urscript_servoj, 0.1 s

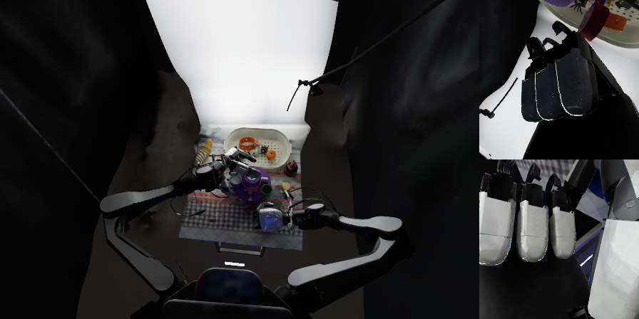R joints -48 -47 47 -72 46 -70, 317 -109 57, 16 13 -98, 19 -98 -9, 8, tips 36 87 68, 38 52 73, 22 74 7, 37 72 -7, 50 71 -23. L joints 5 -67 52 54 44 -72, 447 -52 205, 7 -99 -13, 85 13 -52, 87, tips 19 -129 80, 19 -15 83, 19 -76 9, 34 -74 0, 49 -77 -18. Camera -94 -8 1162, 52 1 -86, 4 -100 1
servoj([-0.8324, -0.8175, 0.8162, -1.2518, 0.8103, -1.2153]) # right
rq_move(233) # right
set_thumb([0.036, 0.087, 0.068]) # right
set_index([0.038, 0.052, 0.073]) # right
set_middle([0.022, 0.074, 0.007]) # right
set_ring([0.037, 0.072, -0.007]) # right
set_little([0.050, 0.071, -0.023]) # right
servoj([0.0884, -1.1735, 0.9046, 0.9493, 0.7715, -1.2632]) # left
rq_move(20) # left
set_thumb([0.019, -0.129, 0.080]) # left
set_index([0.019, -0.015, 0.083]) # left
set_middle([0.019, -0.076, 0.009]) # left
set_ring([0.034, -0.074, 0.000]) # left
set_little([0.049, -0.077, -0.018]) # left

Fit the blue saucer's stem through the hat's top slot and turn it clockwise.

servoj([-0.7904, -0.6363, 0.5797, -1.1803, 0.7321, -1.1354]) # right
rq_move(255) # right
set_index([0.038, 0.051, 0.074]) # right
rq_move(2) # left
set_thumb([0.019, -0.128, 0.080]) # left
set_index([0.019, -0.016, 0.083]) # left
